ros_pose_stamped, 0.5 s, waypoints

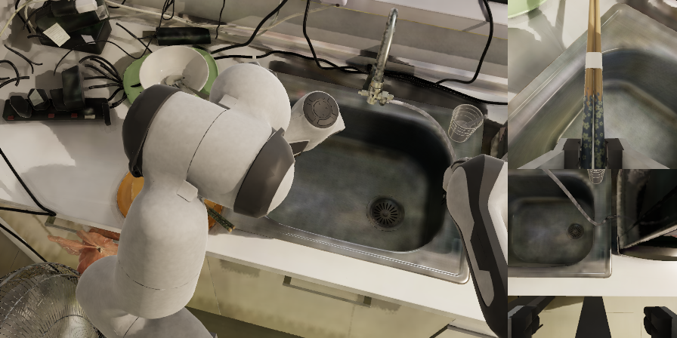R 330 -249 539, 7 1 -100, -1 -100 -2, 78. L 510 127 281, 27 20 -94, 62 -78 1, 17. Camera -144 44 1415, 44 11 -89, 25 -97 0
right_pose: {position: {x: 0.3300, y: -0.2491, z: 0.5389}, orientation: {x: -0.999, y: 0.004, z: -0.034, w: 0.008}}
right_gripper: {position: 0.0779}
left_pose: {position: {x: 0.5095, y: 0.1265, z: 0.2813}, orientation: {x: -0.930, y: -0.327, z: -0.161, w: 0.052}}
left_gripper: {position: 0.0171}

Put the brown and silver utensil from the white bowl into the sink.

left_pose: {position: {x: 0.4764, y: 0.0459, z: 0.2441}, orientation: {x: -0.927, y: -0.345, z: -0.137, w: 0.050}}
left_gripper: {position: 0.0128}
